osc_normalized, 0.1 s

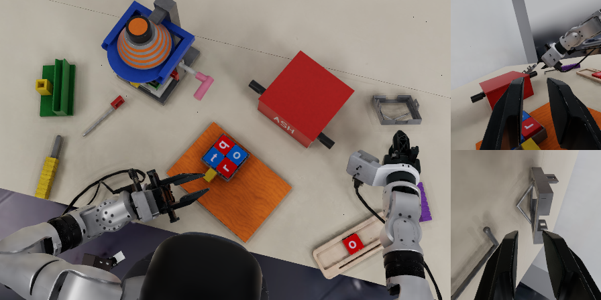R 377 -301 50, 87 -3 -50, 49 12 86, 23. L 205 41 117, 46 -85 25, -82 -51 -26, 21. Camera 85 -28 911, 23 5 -97, 21 -98 0

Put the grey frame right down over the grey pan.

[-0.002, 0.000, -0.008, 0.000, 0.000, 0.000, 0.46, 0.000, 0.000, 0.000, 0.000, 0.000, 0.000, 0.48]
